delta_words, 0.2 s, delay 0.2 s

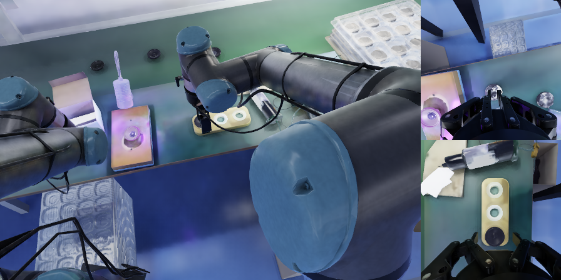R -53 725 493, 0 100 -1, 21 -1 -98, 87. L -410 725 398, 0 99 12, -100 0 -1, 20. Camera 751, -3 86 50, 100 4 0

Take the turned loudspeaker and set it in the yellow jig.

R left 10 up 31 near 9 cw 1 tipleft 4 open 1 L right 5 up 22 near 4 tipright 1 close 20
